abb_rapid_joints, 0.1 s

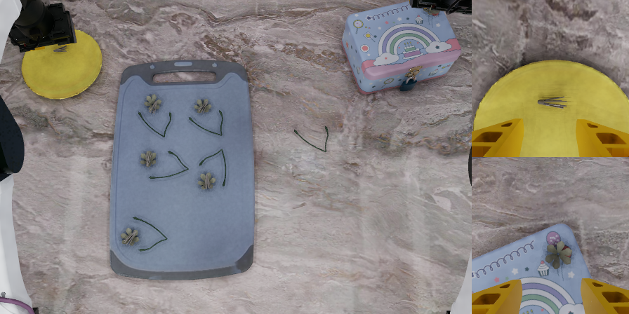R joints -1 133 128 -58 2 5, 560 -320 145, 46 -5 -89, -12 -99 -1, 43. L joints 4 145 133 -64 -1 -8, 544 344 47, 22 5 -97, 21 -98 0, 38. Camera -1 -10 871, 36 2 -93, 1 -100 -2
T_ROB_R: MoveAbsJ [-1.2,133.3,128.3,-57.6,1.8,5.4], vmax, fine, tool0;
T_ROB_R: g_MoveTo 43.4;
T_ROB_L: MoveAbsJ [3.7,145.2,133.1,-64.1,-1.5,-8.2], vmax, fine, tool0;
T_ROB_L: g_MoveTo 37.6;

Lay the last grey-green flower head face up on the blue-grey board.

T_ROB_R: MoveAbsJ [-1.1,136.8,128.7,-56.1,2.5,5.7], vmax, fine, tool0;
T_ROB_R: g_MoveTo 43.6;
T_ROB_L: g_MoveTo 38.9;
